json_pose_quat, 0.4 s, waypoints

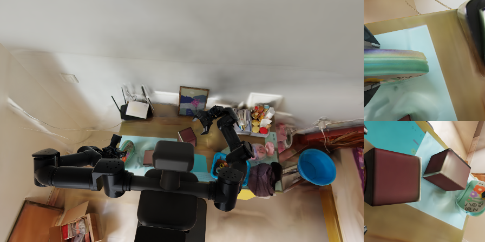R 460 -106 176, -35 58 -73, 86 51 -2, 107. L 268 373 109, 45 -14 -88, -30 -95 0, 47. Camera -147 -42 1446, 46 3 -89, 10 -99 2
{"right": {"position": [0.460, -0.106, 0.176], "rotation": [0.320, -0.464, -0.807, -0.175], "gripper": 0.107}, "left": {"position": [0.268, 0.373, 0.109], "rotation": [0.038, 0.959, -0.147, 0.240], "gripper": 0.047}}

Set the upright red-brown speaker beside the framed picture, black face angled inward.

{"right": {"position": [0.460, -0.106, 0.177], "rotation": [0.321, -0.466, -0.805, -0.177]}, "left": {"position": [0.269, 0.374, 0.109], "rotation": [0.038, 0.959, -0.144, 0.241], "gripper": 0.075}}
